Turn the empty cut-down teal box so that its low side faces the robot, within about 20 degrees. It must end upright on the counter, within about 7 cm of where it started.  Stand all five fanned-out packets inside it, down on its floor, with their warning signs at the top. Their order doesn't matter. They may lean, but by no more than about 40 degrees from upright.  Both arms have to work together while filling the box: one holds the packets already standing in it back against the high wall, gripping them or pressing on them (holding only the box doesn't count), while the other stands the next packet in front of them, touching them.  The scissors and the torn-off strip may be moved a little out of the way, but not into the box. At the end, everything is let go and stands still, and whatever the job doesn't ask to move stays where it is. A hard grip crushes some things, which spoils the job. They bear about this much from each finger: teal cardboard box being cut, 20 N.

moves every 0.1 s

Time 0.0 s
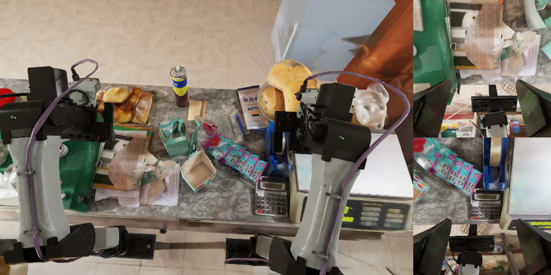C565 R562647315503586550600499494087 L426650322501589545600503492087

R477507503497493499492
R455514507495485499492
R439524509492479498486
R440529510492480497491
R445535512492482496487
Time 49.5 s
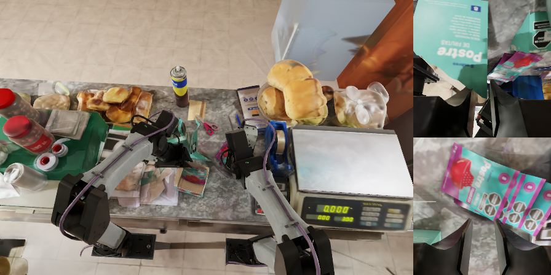C565 R531703325507583555598504481030 L490700316535594493514503599018

R482515553483471500500
R482524552479467500500
R482533549476465499500
R486533530480472500500
R490530511485481501500
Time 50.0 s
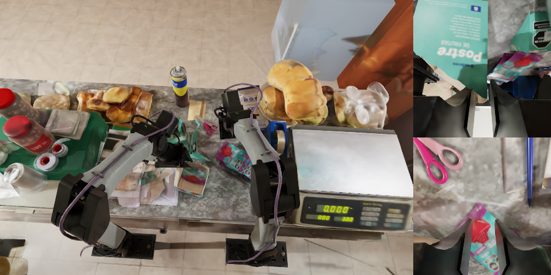C565 R525710352496592540599500510030 L490700316535594493514503599018

R494519491489488502500
R496511489492492502500
R496509490494494502500
R497510490494495502500
R497511490494496502500
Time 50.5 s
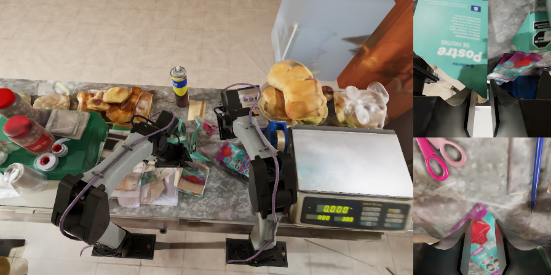C565 R525711352494593537599500516030 L490700316535594493514503599018

R497511490494496502500
R497510491494497502500
R498509493495498501500
R499505495497499501500
R500501498
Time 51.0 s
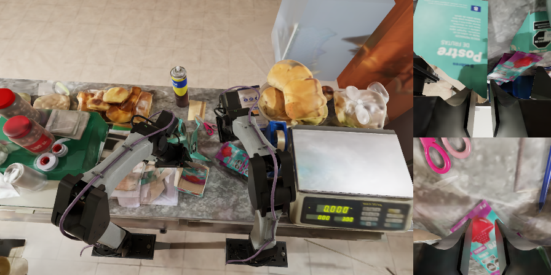C565 R524714349491595531598503519030 L490700316535594493514503599018

hold
hold
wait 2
R499504507496500499500
R498509515491500498500
R497513518488500498495
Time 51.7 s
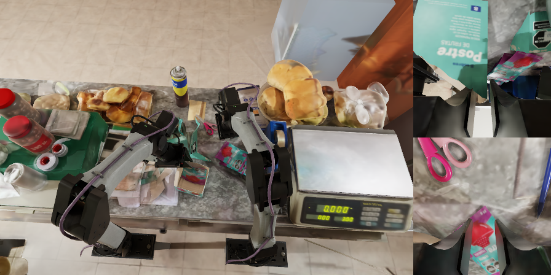C565 R523714354492595529598503519029 L490700316535594493514503599018

R498517511487500497495
R501516498487500497495
R501514495488500498495
R501511494492500498495
R501510494494500499495
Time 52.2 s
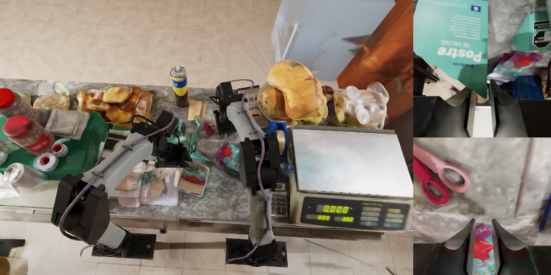C565 R523720357494598518598503518020 L490700316535594493514503599018

R502509491496500499495
R502508491
R502508490
R502507488
R502504490
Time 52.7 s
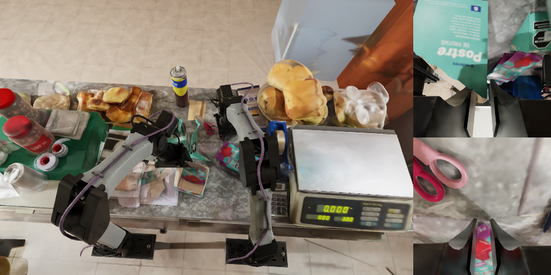C565 R523722354495599514598503518017 L490700316535594493514503599018

R502500492
R501497494
R500497494
R498497491501502500500
R496497487501503500500
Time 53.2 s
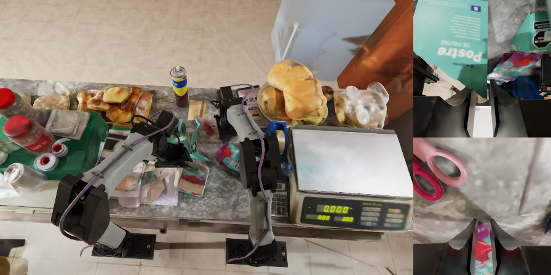C565 R524722353494599515598503518017 L490700316535594493514503599018

R495497482500505500500
R495497481500506500500
R493497481500507500500
R491497481500507499500
R492497485500505499500
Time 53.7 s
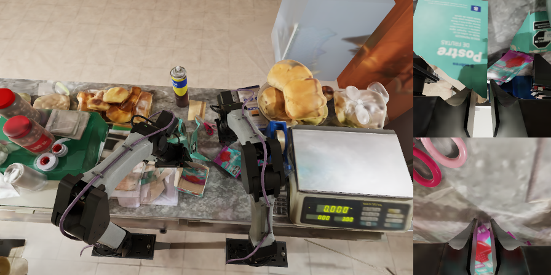C565 R523722348495599515599503513017 L490700316535594493514503599018

R493496488500504499500
R496496492500503499500
R496496493
R497496493
R497496493
R497496493
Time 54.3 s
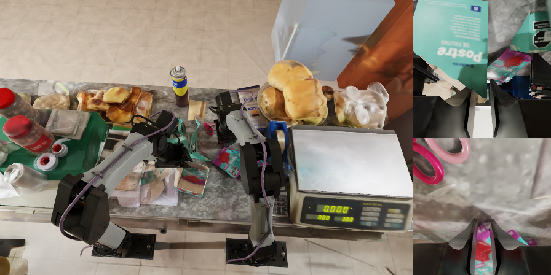C565 R522722347495599515599504511017 L490700316535594493514503599017

R497496493
R497496494
R499496498
R501496501
R503496502
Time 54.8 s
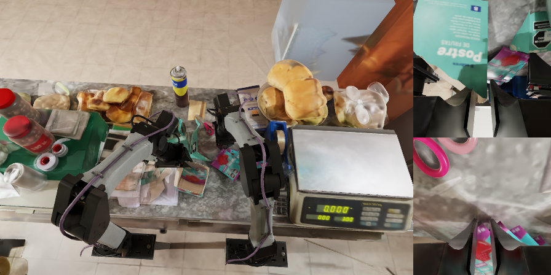C565 R521722345495599514599504510017 L490700316535594493514503599017

R503497502
R502497501
R502499501
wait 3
R500494501
R500488502
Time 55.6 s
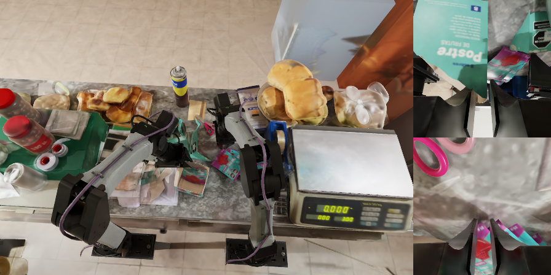C565 R521721345496599515600503509017 L490700316535594493514503599017

R499480502
R499472504
R501466493510503500500
R503464479518506500500
R506466461525508499505
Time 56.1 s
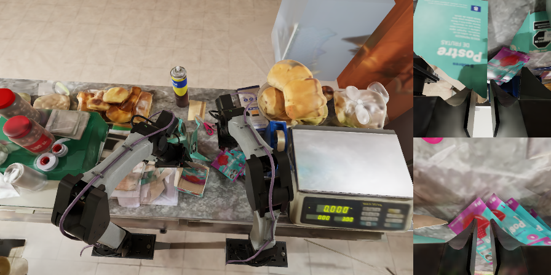C565 R523712337498598520600501507017 L490700316535594493514503599017

R504469461531509499505
R505476465535509499507
R507481468536510499500
R510485475529515502505
R511486481523520505500
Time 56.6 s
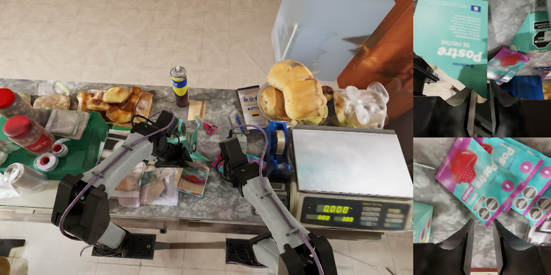C565 R528705313503585552600499497026 L490700316535594493514503599017

R514489486517524508505
R515494482514525509500
R510497490509518507500
R505499498505512504500
R501501504502506501500
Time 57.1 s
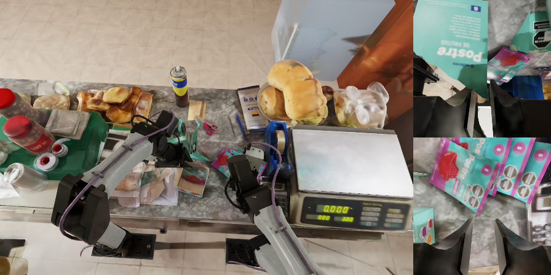C565 R533702307509578563596509475030 L490700316535594493514503599017

R500503504500503500500
R499503504
R499504503
R499503503
R499501504
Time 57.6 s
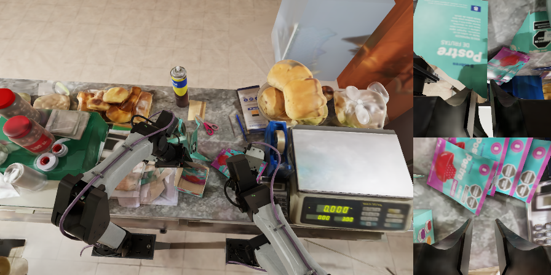C565 R533703307510578561596508473030 L490700316535594493514503599017

R498499504
R498499504
R498498504
R499498503
R499498502
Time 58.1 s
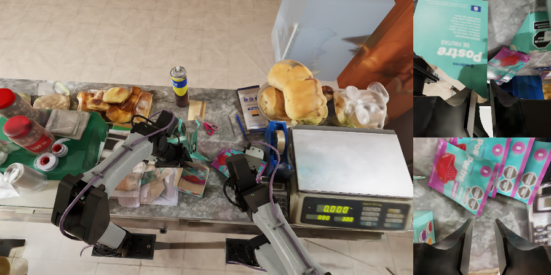C565 R533703308510578562596509473030 L490700316535594493514503599017

hold
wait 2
R504505498507509513500
R507511495513517527500
R507515494517524539508
R500510499521525545508
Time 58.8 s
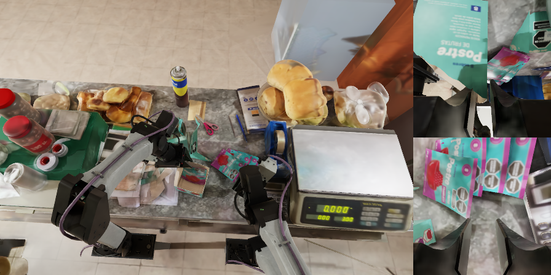C565 R538709305508573568584532457035 L490700316535594493514503599017

R490506506523524548509
R487505508524523550505
R484502511520517540500
R482498514516511530500
R483493515512504519500
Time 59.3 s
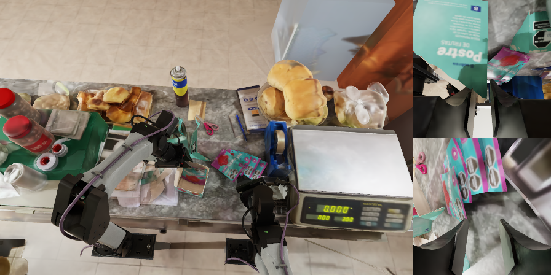C565 R538715305501559581546571447041 L490700316535594493514503599017

R487493511509500513500
R491492508507499508500
R492492506505498506500
R493494503504497504500
R494496502502497503500
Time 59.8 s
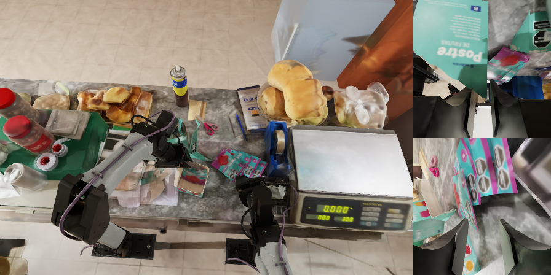C565 R536714307499555584541577450041 L490700316535594493514503599017

R494497501502497503500
R494498500502497503500
R496499500
R497499500
R499498501
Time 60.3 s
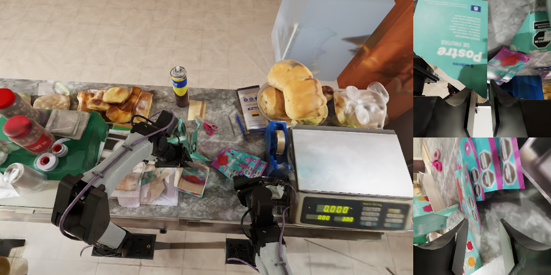C565 R534714307495554584540578453041 L490700316535594493514503599017

hold
hold
hold
hold
R499502503
R495504507
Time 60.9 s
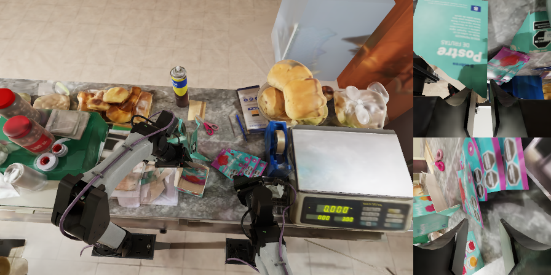C565 R534713308494553585540579454041 L490700316535594493514503599017

R492506509
R490507511
R493501513502503498500
R495497514503504498500
R500494512504504498500
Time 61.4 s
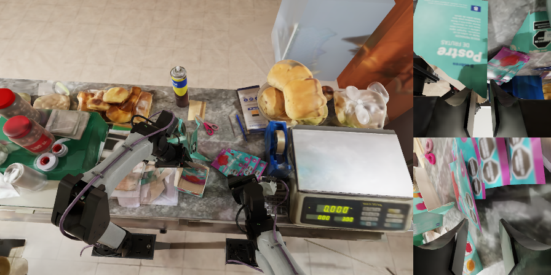C565 R529717310492556582541577451041 L490700316535594493514503599017

R503494510503504499500
R504494507503504498460
R504495506502503498460
R504496505501503498478
R507511496495502495489
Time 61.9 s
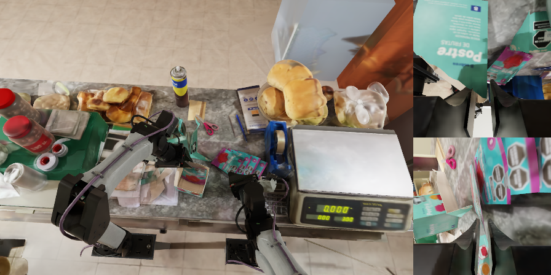C565 R528712313491548587536583458010 L490700316535594493514503599017

R507514494493502495491
R507514494493502495491
R506514494493502495491
R505514493494501495492
R505514492494501496492
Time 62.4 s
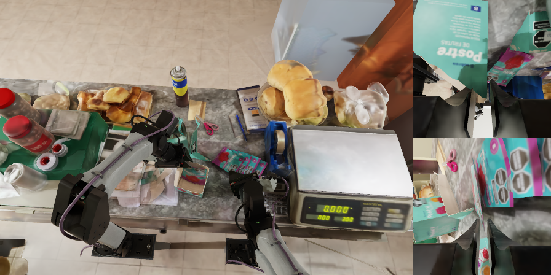C565 R529711314493548588537583458009 L490700316535594493514503599017

R505515491494500497492
R505514492494500497492
R504515491494500497492
R503515491494500497492
R503515491494500497492
R504515491494500497492
R502506493494500497492
R501498495494500497492
R499494496494500497492
R497493496494500498492
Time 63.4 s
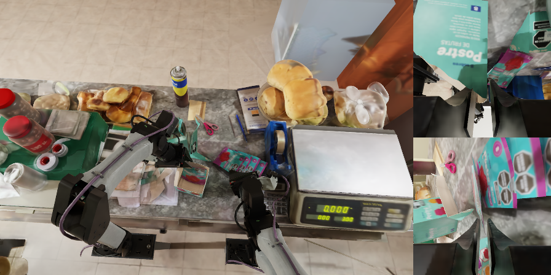C565 R529709314496551586540580455009 L490700316535594493514503599017

R495491498496500500492
R493488500
R492488502
R492487503500499504493
R492486503501499505493
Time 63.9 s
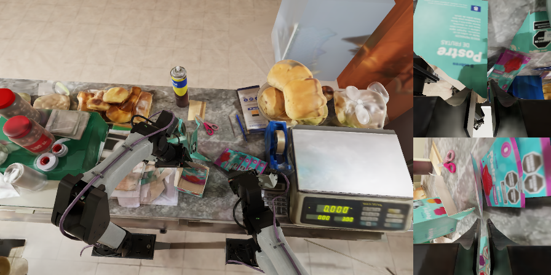C565 R528707315498554584543576452008 L490700316535594493514503599017

R491485504502499505493
R491484504502499505494
R490482505503499506494
R491480505504500506494
R490478505504499507494
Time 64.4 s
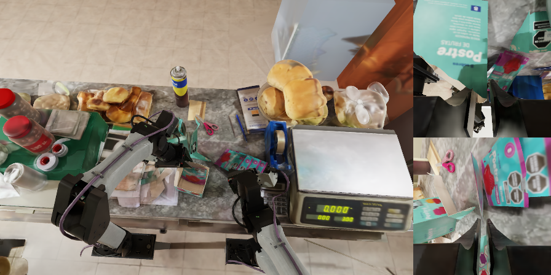C565 R528705314499557582544574450007 L490700316535594493514503599017

R491470505504499507494
R491464505504499507494
R492450504503498505494
R492436505503497502494
R492430507499493495495
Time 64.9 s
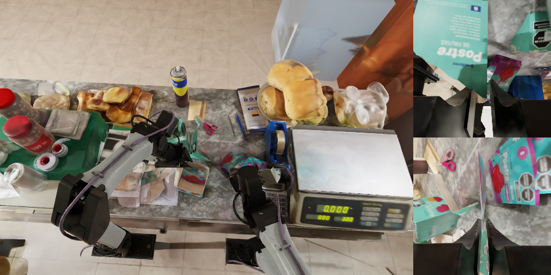C565 R529696313502563578548568444006 L490700316535594493514503599017

R492432507495490488495
R493444500491478479495
R495457492488467472495
R498465481487459469495
R496463477488454470495
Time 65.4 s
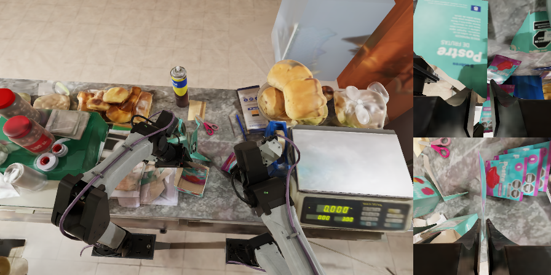C565 R531679311507576565582533453006 L490700316535594493514503599017

R491464478495443476495
R487467479501433482495
R484470482504425488495
R481465486508420493495
R474463491512420499495
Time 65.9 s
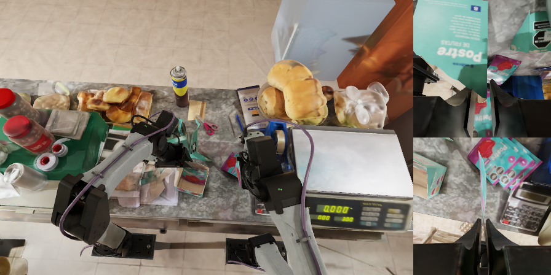C565 R534673300485585550597503524006 L490700316535594493514503599017

R470466493514421504495
R465474495513423507495
R463476497513425509495
R449479503515429517495
R437480507516435525495
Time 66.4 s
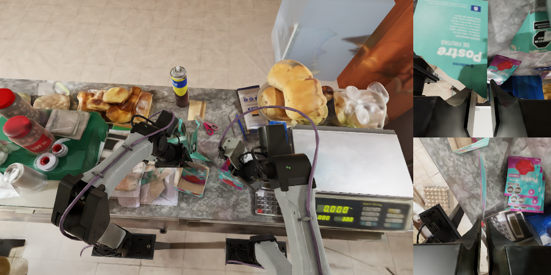C565 R528671296452586518544505590006 L490700316535594493514503599017

R426484512515453529495
R420483517514469529495
R426481519513484525495
R437484522511493521495
R455485520508499518495
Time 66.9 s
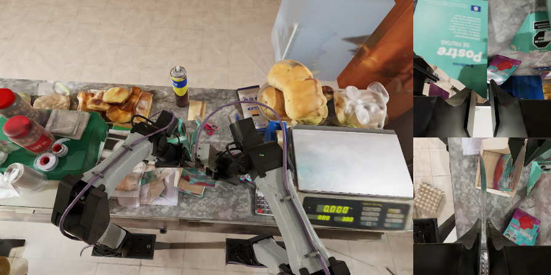C565 R509672298437577502509504600006 L490700316535594493514503599017

R468484517506501517495
R476483514505501516495
R478483511505500515495
R479483510504500515495
R479483509504500514495
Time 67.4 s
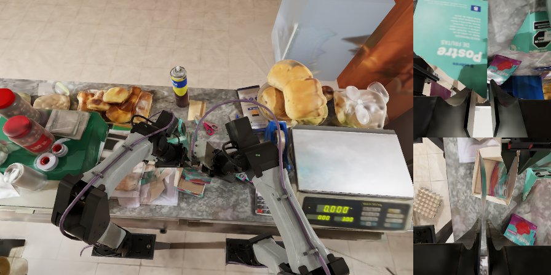C565 R506672300434575504511504599006 L490700316535594493514503599017

R481484508504499513495
R484486507505498512495
R486488505504498510495
R490490504504498507495
R494492502503499504495
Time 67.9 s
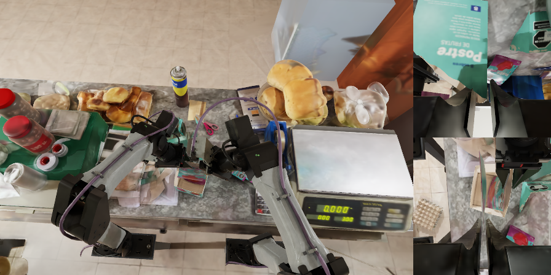C565 R502670301427569505510503599006 L490700316535594493514503599017

R498494501503499502495
R500496500
R501497499
hold
hold
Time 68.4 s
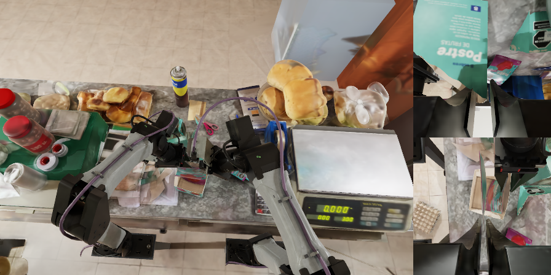C565 R502668301426567506510501600006 L490700316535594493514503599017

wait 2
R500508500500497499495
R499515500499494499495
R501521500499495499495
R501526499498496499495
R505523499498498500495
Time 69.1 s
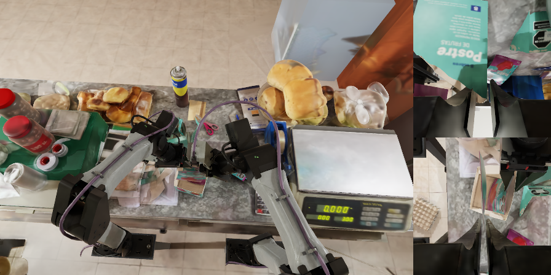C565 R502673300427568503505502600006 L490700316535594493514503599017

R508516500
R508509501500499500495
R506506501500499499495
R501510499500499497495
R499514498499499495495
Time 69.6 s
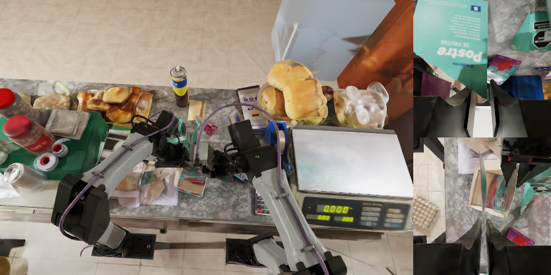C565 R504675300427568503505501600006 L490700316535594493514503599017

R496519499499501492495
R494522500499503489495
R492526501498510488495
R492529503498517487495
R496533505498522490495
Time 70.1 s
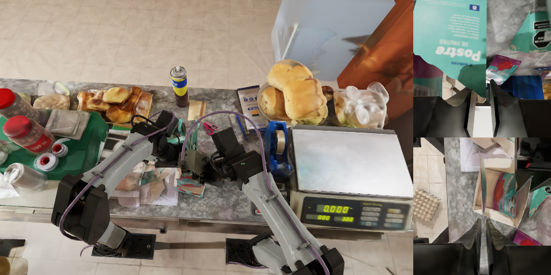C565 R499683297434575503507503600006 L490700316535594493514503599017

R499532508499525493495
R503528512501521496495
R503524515502515497495
R501516517503510497495
R500512516502507497495
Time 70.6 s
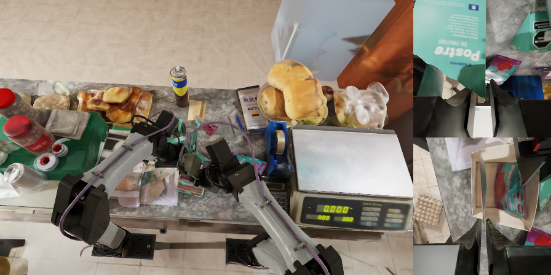C565 R498692298438578512523504597006 L490700316535594493514503599017

R501509516501505497495
R503510515500504496495
R505508516501504496495
R505505518503503496495
R505502520502503497495
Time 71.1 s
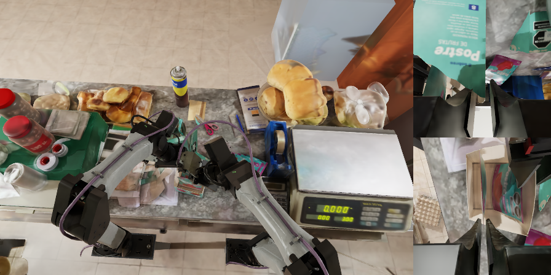C565 R498694300439578511524505597006 L490700316535594493514503599017

R505501520500503498495
R504499518497502499495
R503498512494501500495
R502499506494500500495
R501500502495500500495
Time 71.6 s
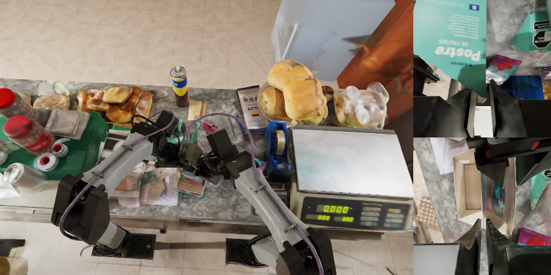C565 R499694304439579511527508596006 L490700316535594493514503599017

R501501500496500499495
R501501501497500499495
R501501502
R502502502
R502502502
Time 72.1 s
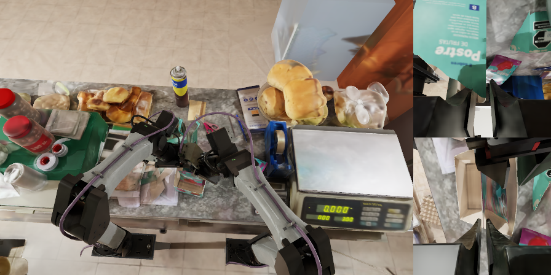C565 R499694304439579509527510596006 L490700316535594493514503599017

R502501501
hold
hold
hold
hold
R500501501500500500514
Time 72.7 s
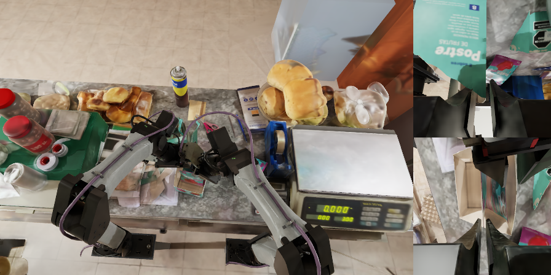C565 R499694305440579508527510596007 L490700316535594493514503599017

R500500500500500500509
R500500500500500500507
hold
hold
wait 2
R500492501
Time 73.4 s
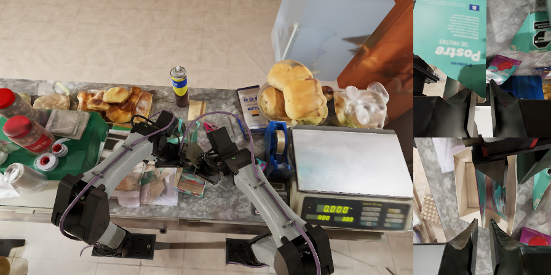C565 R499694305440579508527510596015 L490700316535594493514503599017

R501484501
R510475497
R520471492
R534483496496509496500 L500500500500500500514
R541491503495518494500
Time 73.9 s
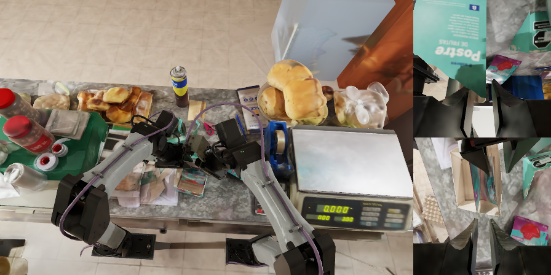C565 R505686307440580511532511594015 L490700316535594493514503599026

R547503518494524492506 L500492500500500500496
R551510531494528490506 L500484500500500500495
R546516541494531489507 L500475500500500500495
R539523543493532488500 L501466502
R529528543493532488506 L500468501
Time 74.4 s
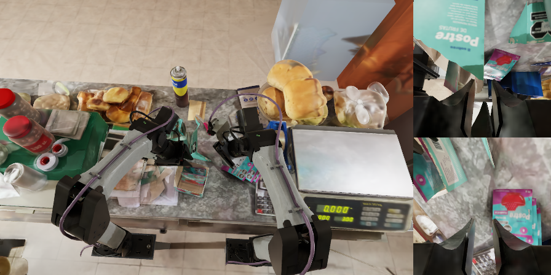C565 R520690319454586521562515577024 L490694317535594493514503599022

R523530546496534488500 L499474498
R521536549497535488506 L498482496
R520541549498536488500 L498486497
R517547551498537487506 L499488498501500500515
R516551552499538487500 L499490498502500499515
